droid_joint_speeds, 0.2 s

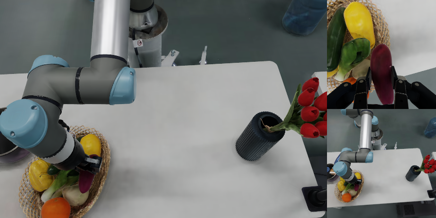R joints 113 -125 -70 -74 97 188, 708 196 149, -3 12 -99, -25 96 12, 39. Camera 796 459 858, -43 -19 -88, -41 91 1

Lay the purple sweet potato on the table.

[0.00, 0.01, -0.01, -0.01, 0.00, 0.00, 1.00]
